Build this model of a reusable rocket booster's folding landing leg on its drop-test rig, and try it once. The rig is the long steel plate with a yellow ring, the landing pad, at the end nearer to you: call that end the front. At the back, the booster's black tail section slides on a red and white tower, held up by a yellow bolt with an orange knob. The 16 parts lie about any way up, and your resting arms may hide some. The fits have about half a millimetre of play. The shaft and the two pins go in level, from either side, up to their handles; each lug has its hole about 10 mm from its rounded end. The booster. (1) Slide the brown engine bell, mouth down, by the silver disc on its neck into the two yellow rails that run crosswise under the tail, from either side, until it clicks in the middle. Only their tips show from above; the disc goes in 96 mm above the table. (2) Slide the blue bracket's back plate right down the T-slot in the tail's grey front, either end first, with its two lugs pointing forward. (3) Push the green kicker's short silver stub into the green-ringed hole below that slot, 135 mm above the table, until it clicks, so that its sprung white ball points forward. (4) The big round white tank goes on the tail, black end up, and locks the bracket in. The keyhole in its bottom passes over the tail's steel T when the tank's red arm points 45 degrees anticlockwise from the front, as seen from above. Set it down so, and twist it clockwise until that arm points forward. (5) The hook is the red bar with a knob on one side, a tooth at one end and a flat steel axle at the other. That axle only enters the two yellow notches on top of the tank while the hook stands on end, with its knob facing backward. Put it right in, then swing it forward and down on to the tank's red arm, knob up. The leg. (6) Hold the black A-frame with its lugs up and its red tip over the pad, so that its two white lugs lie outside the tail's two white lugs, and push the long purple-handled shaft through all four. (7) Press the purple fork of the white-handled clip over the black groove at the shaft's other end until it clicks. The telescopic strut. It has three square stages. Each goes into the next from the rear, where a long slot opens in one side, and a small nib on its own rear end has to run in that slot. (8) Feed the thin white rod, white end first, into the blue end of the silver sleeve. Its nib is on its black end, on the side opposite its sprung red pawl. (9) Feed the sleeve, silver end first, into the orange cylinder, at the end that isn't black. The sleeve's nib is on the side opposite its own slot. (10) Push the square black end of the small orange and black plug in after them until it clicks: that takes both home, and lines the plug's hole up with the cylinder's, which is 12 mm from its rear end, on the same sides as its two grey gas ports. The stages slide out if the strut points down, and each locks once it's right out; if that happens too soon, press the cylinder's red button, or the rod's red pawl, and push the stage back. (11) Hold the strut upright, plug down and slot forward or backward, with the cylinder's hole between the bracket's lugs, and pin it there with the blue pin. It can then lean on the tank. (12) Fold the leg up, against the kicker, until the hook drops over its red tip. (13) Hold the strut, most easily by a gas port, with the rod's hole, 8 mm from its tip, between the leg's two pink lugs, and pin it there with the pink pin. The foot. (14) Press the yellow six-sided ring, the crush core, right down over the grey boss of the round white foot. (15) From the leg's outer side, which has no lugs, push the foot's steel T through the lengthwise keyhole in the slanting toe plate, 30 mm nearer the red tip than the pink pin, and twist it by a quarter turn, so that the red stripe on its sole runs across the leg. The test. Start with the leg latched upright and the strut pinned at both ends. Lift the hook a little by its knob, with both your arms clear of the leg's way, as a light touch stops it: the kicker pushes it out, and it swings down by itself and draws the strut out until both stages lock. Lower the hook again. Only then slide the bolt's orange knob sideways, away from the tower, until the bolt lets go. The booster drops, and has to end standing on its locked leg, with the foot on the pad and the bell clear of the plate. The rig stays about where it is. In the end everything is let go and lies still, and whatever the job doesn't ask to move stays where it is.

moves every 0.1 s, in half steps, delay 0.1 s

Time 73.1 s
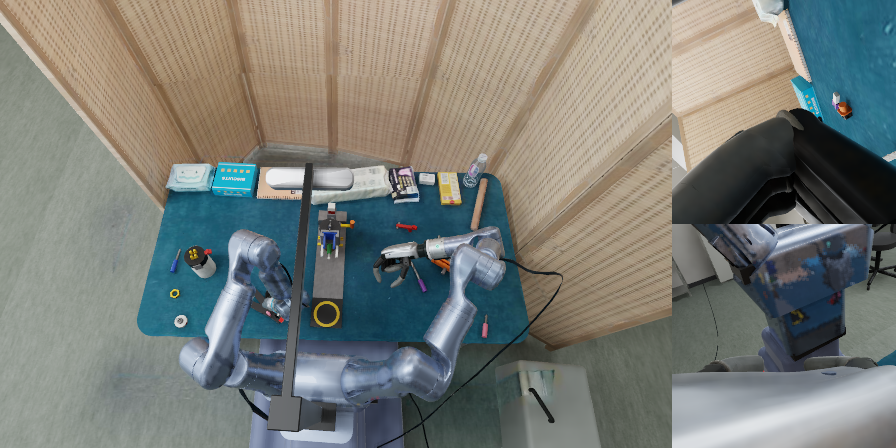C562 R536762340462535414414520547032e577688322 L446795354485516597460589479062e456686333

L421502491489502518513e486494502
L420502494489502520513e488496502
L420502494489502520508
L420502496487502520513
